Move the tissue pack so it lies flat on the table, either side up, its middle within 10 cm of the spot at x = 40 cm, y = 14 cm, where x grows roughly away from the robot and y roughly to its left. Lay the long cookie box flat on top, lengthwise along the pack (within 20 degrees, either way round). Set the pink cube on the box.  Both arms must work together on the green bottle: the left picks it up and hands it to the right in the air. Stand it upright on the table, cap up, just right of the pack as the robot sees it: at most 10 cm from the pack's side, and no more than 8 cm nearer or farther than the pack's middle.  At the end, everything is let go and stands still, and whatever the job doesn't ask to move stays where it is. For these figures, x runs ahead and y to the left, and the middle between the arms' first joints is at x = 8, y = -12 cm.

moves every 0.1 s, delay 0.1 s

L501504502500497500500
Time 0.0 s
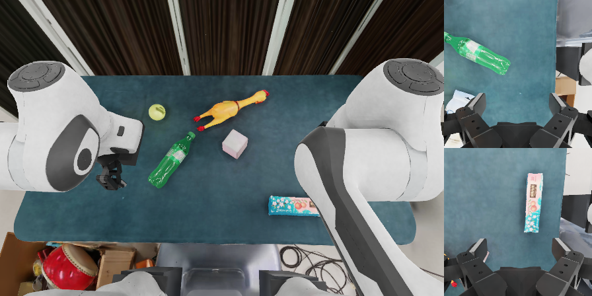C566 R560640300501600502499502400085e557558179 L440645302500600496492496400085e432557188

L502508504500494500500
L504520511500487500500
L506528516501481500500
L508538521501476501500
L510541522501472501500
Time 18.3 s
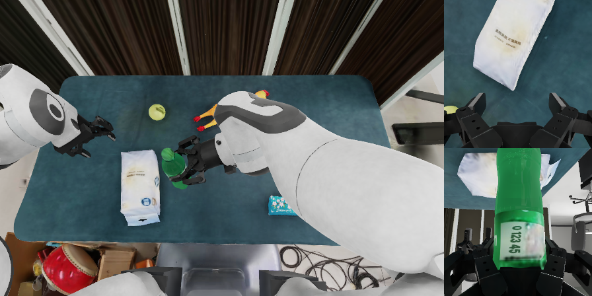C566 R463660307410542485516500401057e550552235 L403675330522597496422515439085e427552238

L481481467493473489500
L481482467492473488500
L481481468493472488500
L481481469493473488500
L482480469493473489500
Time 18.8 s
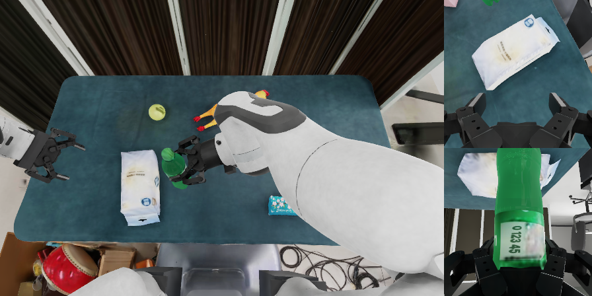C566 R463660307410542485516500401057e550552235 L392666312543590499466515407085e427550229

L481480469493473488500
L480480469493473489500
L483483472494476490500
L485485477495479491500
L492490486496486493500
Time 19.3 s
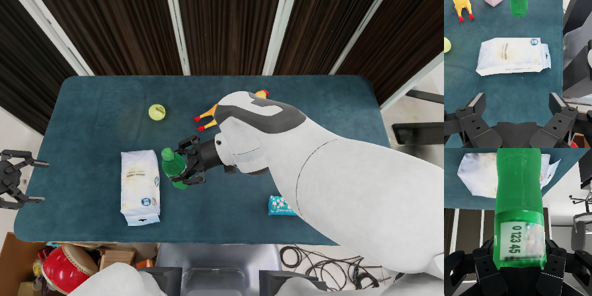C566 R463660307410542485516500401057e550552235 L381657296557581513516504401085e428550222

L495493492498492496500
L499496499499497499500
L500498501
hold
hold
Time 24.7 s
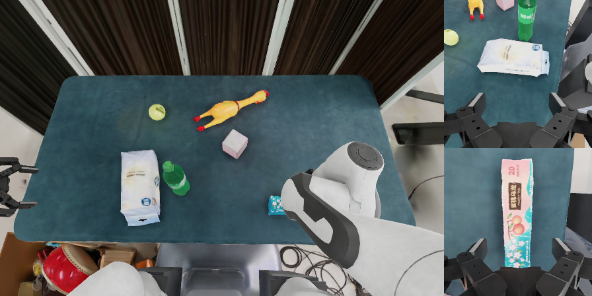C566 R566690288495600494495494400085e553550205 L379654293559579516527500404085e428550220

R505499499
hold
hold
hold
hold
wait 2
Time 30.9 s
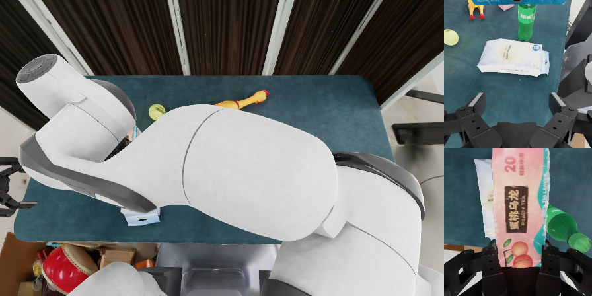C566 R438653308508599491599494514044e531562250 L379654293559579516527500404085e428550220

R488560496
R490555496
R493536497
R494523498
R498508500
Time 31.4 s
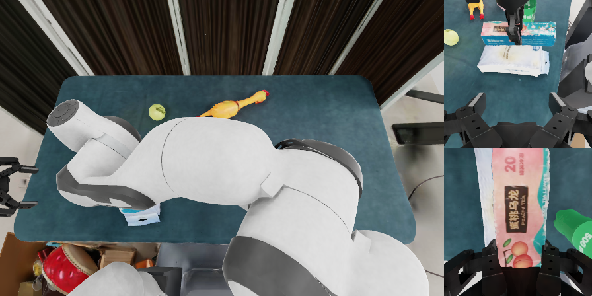C566 R431681306507599491598494517044e523571259 L379654293559579516527500404085e428550220

R499503500
R499502500
R499502500
R499502500
R499502500
R499502499
hold
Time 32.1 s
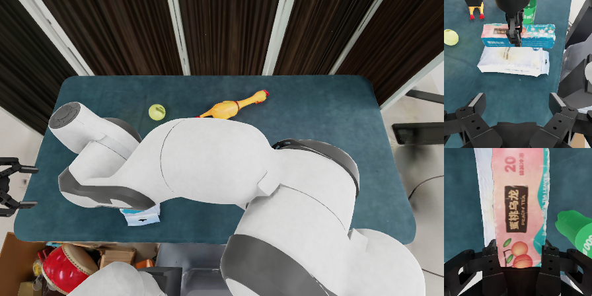C566 R430682306507599491598494517044e523572260 L379654293559579516527500404085e428550220

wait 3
R500503500
R500506500
R500513501
R500518501
R500519501
R500516500
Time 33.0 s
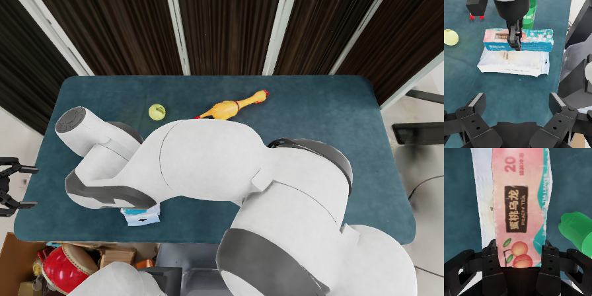C566 R430688306507599490598495517044e522574261 L379654293559579516527500404085e428550220

R500511501
R500509501
R500507501
R500505500
hold
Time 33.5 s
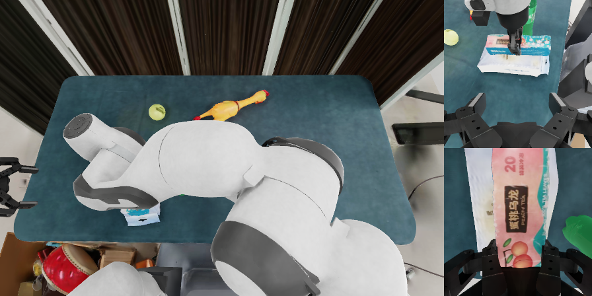C566 R430693306507599491598495517044e520576263 L379654293559579516527500404085e428550220

hold
hold
hold
R500500500500500500540
R500499500500500500540
R500499500500500500540
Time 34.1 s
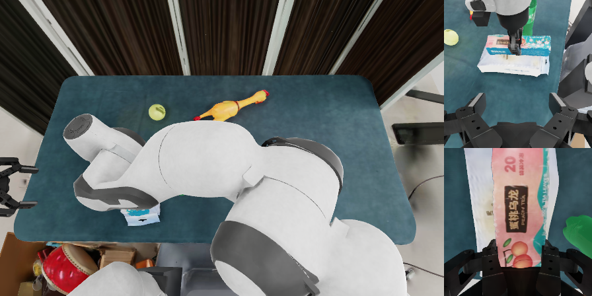C566 R430694306507599491598495517048e520576263 L379654293559579516527500404085e428550220

R500499500500500500534
R500492500500500500524
R500486500500500500515
R501469500500500500506
R502458501
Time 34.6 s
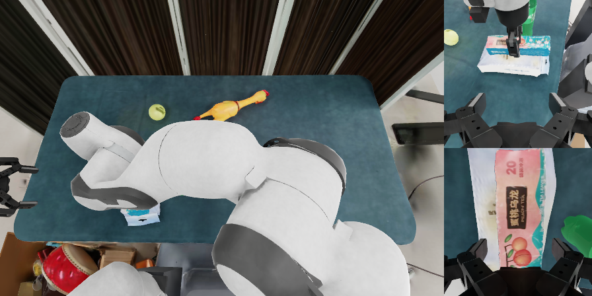C566 R430690306507599492598495517085e521575262 L379654293559579516527500404085e428550220

R508459511
R512468520499502500500
R521486537499504500500
R526494547500504500500
R534501547500507500500
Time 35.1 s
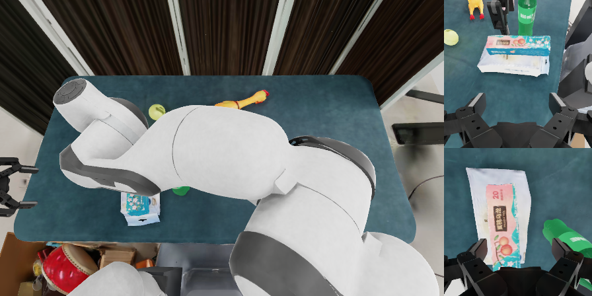C566 R435674315507599492599494513085e526570259 L379654293559579516527500404085e428550220

R538505541500509501500
R548508529501513501500
R556508522502515501500
R562509515502517501500
R561509514503518502500
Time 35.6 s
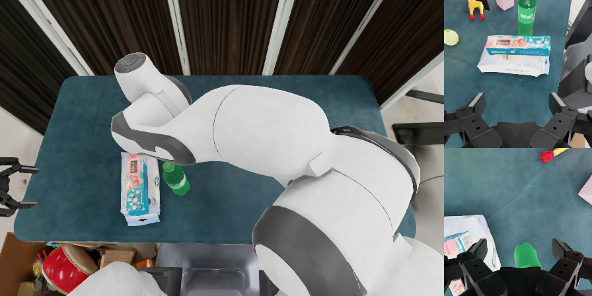C566 R462677336505600493599495490085e535567261 L379654293559579516527500404085e428550220

R562511513503518501500
R562511513503517501500
R560510513502517501500
R561510514502518502500
R554509512502516501500
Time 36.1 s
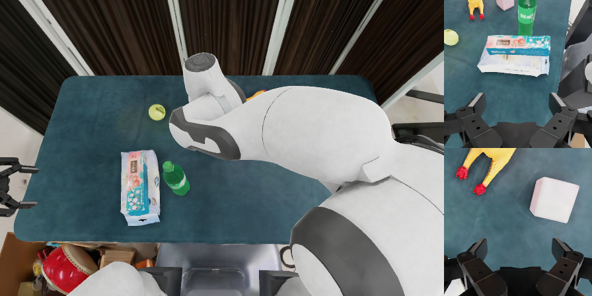C566 R491682343502600497592497460085e544561256 L379654293559579516527500404085e428550220

R546508510502513501500
R528504506502509501500
R518502504501505501500
R506500500
hold
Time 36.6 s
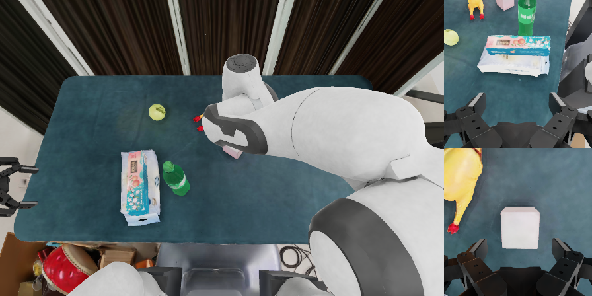C566 R513686348500600500581500442085e550560255 L379654293559579516527500404085e428550220

R499500498
hold
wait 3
R500503499
R500507500
R499518500
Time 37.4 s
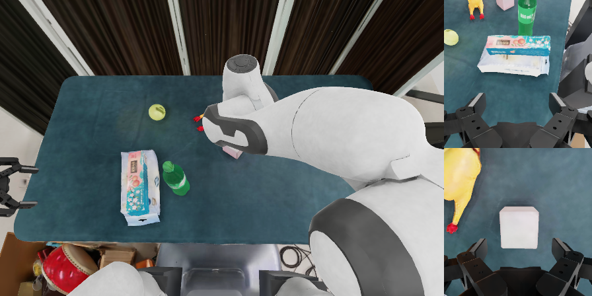C566 R513686347500600500581500441085e550560256 L379654293559579516527500404085e428550220

R499527501
R500533501
R501531502
R501528502
R500527502
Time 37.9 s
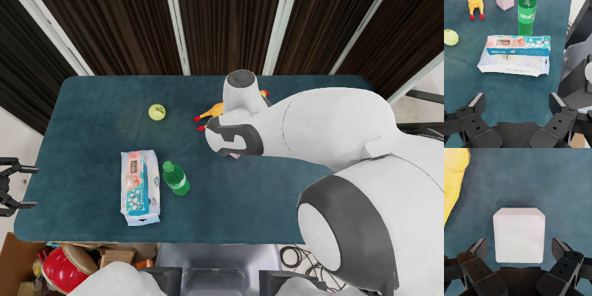C566 R513700347500600499581500441085e549565262 L379654293559579516527500404085e428550220

R500524502
R500520502
R500513502
R500508502
R500504502501500500460
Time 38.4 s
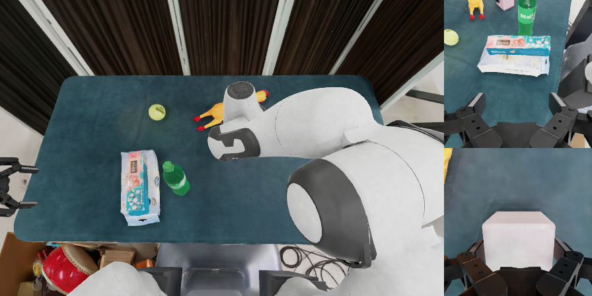C566 R513710347500600499581500441085e548569268 L379654293559579516527500404085e428550220

R500502502500500500460
R500501501500500499460
R500501501500500499460
R500501501500500500460
R501502501500500500460
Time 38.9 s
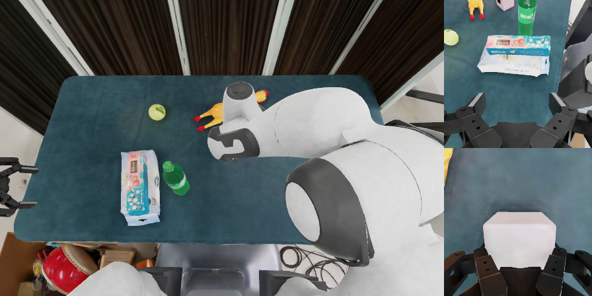C566 R513710347500600500581500441059e547569268 L379654293559579516527500404085e428550220

R500502501500500500460
R500502500500500500460
hold
R498493500
R497484499
R493462497
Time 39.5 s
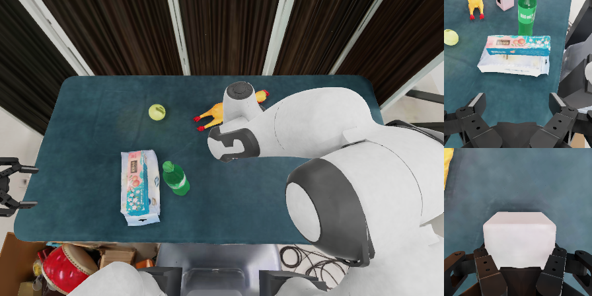C566 R513709348500600500581500441059e547568267 L379654293559579516527500404085e428550220

R491447495500501500490
R480445493499505500490
R470453491498508499490
R453468490498512499490
R444472491498516499490
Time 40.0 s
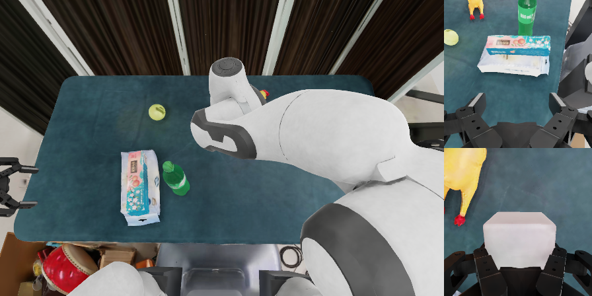C566 R502684345500600499575499434059e546560255 L379654293559579516527500404085e428550220

R440476490498518499490
R439477492498519498490
R438479492498519498490
R438479491498518498490
R439479489498518498490
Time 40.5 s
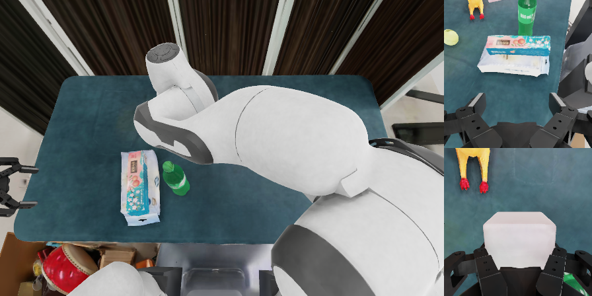C566 R469672339501600496549496413059e538563255 L379654293559579516527500404085e428550220

R440480488498518498490
R444486481498516498490
R449490475499514499490
R461499462499510499490
R469504453500507499490
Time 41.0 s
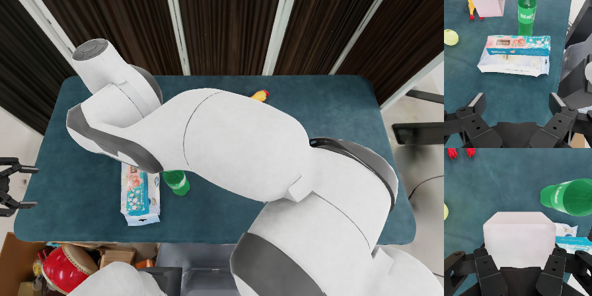C566 R442664330501600493524493403059e527568257 L379654293559579516527500404085e428550220

R480510451500504499490
R485510454
R493508470500502500490
R495505482
R498501495
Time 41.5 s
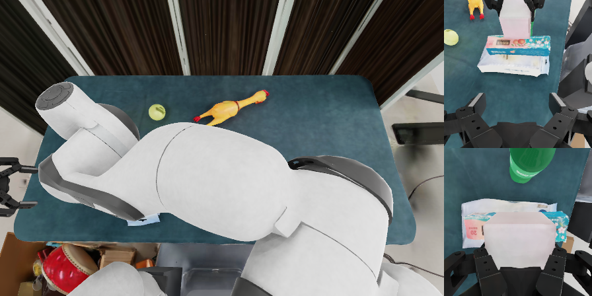C566 R430667307502600492517492402059e525565250 L379654293559579516527500404085e428550220

hold
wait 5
R500504500
R500507500
R500514500
R499519501
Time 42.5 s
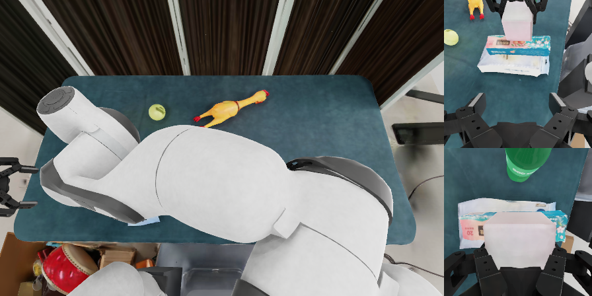C566 R430669306501600492516492402059e524565250 L379654293559579516527500404085e428550220

R499520501
R499517502
R499512501
R499510501
R499507501
